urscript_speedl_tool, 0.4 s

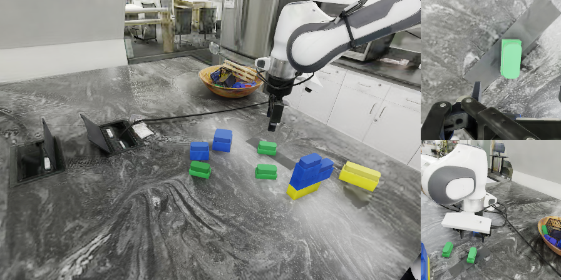R 213 383 648, -1 100 1, -16 0 -99, 88. Camera 499, 2 57 82, 100 -4 0

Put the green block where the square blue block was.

speedl(in_tool([0.000, 0.000, -0.011, 0.00, 0.00, 0.00]), a=5)
rq_move(1)
